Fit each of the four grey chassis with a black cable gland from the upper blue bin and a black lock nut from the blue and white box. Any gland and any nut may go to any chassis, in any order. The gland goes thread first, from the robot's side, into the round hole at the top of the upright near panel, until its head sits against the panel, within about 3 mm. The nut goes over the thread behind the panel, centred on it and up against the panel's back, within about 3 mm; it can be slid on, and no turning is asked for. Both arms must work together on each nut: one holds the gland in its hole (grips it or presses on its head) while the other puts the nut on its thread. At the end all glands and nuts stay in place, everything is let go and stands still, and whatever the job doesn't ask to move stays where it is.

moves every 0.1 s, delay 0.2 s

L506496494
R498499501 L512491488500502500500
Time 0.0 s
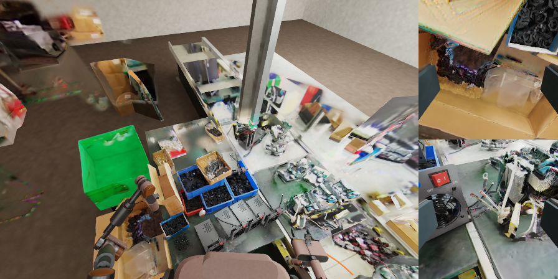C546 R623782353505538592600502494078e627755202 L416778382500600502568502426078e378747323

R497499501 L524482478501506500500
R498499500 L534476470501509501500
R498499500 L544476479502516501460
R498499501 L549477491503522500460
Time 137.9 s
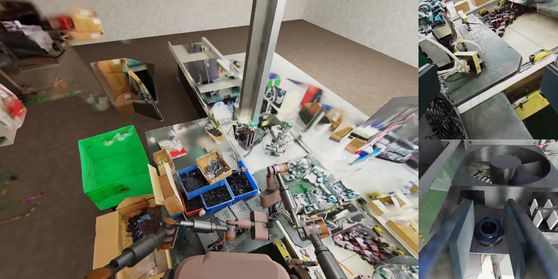C546 R594792381516591462588505548021e610741334 L597791359593537505495526404078e452735339

R500500499499499500514
R500500500500500500506 L500501500
hold
R499499502
R500495502 L501500498
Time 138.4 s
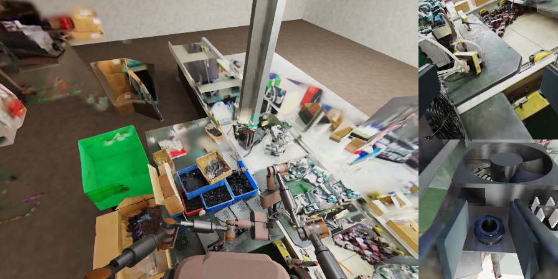C546 R594792380516591461588505548029e610740334 L597791359593537505495526404078e452735339

R500491502 L502500496
R500482502 L500493489
R501475503 L497487484500502501500
R501483503 L498490489
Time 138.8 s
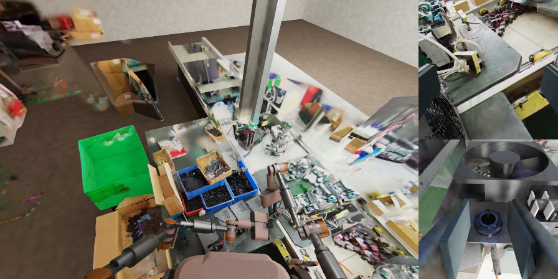C546 R594789381516591461588505548027e610739335 L597791358592538505494525403078e451735339

R500495502 L499496496
hold
hold
hold
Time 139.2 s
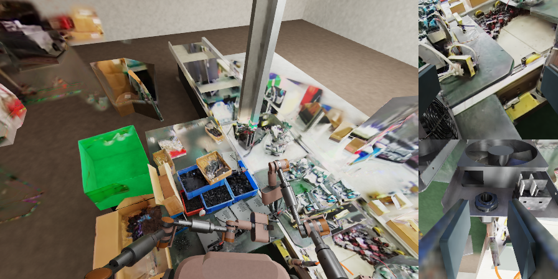C546 R594784382516591462588504548027e610737336 L596788355592538503493526404078e449735340

hold
R502494500500500499512 L498495496
R503489499500500499512 L494491492
R506477498500500500540 L488482485
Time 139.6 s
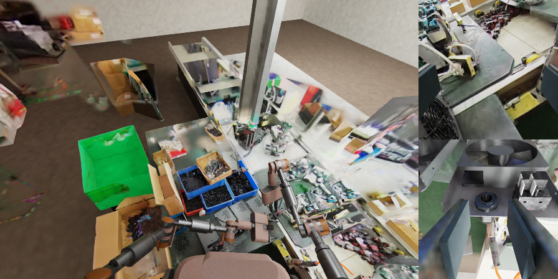C546 R595784381516591461588504548036e611737337 L596788355592539503493525403078e447735341

R509467498500500500538 L484477480
R508472500500500500519 L486480483503501499500
R505481501 L490486488
R502491500 L495493494
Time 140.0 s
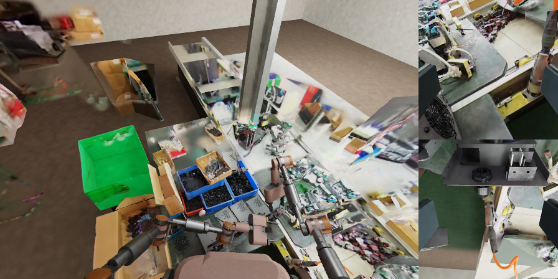C546 R597774381517591461588504548077e612735338 L591781349592538503493525404078e442735343

R501497500 L499498498
hold
hold
hold
